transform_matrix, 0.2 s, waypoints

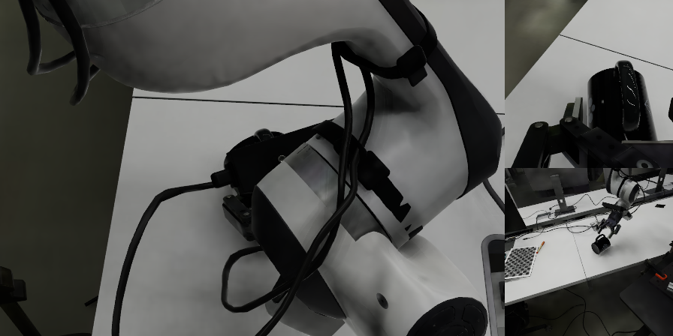R 515 87 106, -8 81 -58, 100 9 -1, 83. Camera 368 -336 806, 15 52 -84, 96 -27 0
matrix: -0.046 0.996 -0.077 0.515 0.577 0.090 0.812 0.087 0.815 -0.007 -0.579 0.106; gripper: 0.083

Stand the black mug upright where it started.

matrix: -0.047 0.996 -0.076 0.515 0.571 0.089 0.816 0.087 0.820 -0.005 -0.572 0.105; gripper: 0.082
